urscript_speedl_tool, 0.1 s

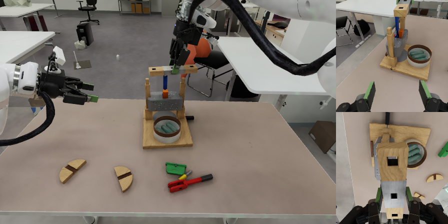R 28 287 647, -25 97 -7, 23 -1 -97, 41. L -244 343 548, 79 44 42, 47 0 -88, 81. Camera 563, 2 61 79, 100 -3 0

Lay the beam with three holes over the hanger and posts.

speedl(in_tool([-0.046, -0.047, 0.009, 0.07, 0.01, 0.19]), a=5) # right
rq_move(254) # right
speedl(in_tool([0.000, 0.000, 0.000, 0.00, 0.00, 0.00]), a=5) # left
rq_move(0) # left
